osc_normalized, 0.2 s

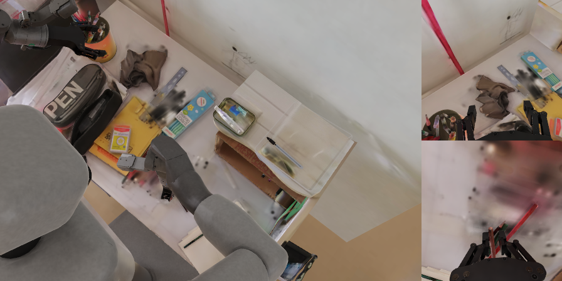R 266 50 17, 0 1 -100, 86 50 1, 15. L 362 431 238, 74 -32 -59, -40 -92 -1, 72. Camera 123 -260 1218, 25 27 -93, 73 -68 0

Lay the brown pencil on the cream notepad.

[0.001, 0.004, -0.007, -0.003, -0.001, 0.012, 1.00, 0.000, 0.000, 0.000, 0.000, 0.000, 0.000, -1.00]
